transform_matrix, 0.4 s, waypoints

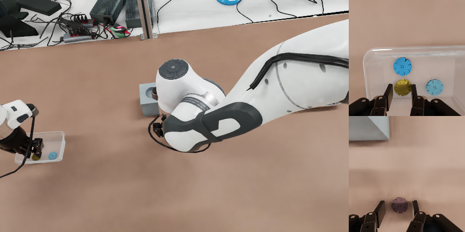R 449 -55 18, 0 3 -100, 1 -100 -3, 49. L 447 429 25, -1 0 -100, -9 -100 0, 33. Camera 57 -42 799, 52 -2 -85, -11 -99 -4
right matrix: 1.000 0.012 0.000 0.449 0.012 -0.999 0.030 -0.055 0.000 -0.030 -1.000 0.018; gripper: 0.049
left matrix: 0.996 -0.092 -0.013 0.447 -0.092 -0.996 0.001 0.429 -0.013 0.000 -1.000 0.025; gripper: 0.033

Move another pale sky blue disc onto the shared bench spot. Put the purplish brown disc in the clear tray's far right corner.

right matrix: 1.000 0.012 -0.003 0.459 0.012 -1.000 0.025 -0.082 -0.002 -0.025 -1.000 0.058
left matrix: 0.996 -0.086 0.001 0.447 -0.086 -0.996 -0.004 0.416 0.001 0.004 -1.000 0.076
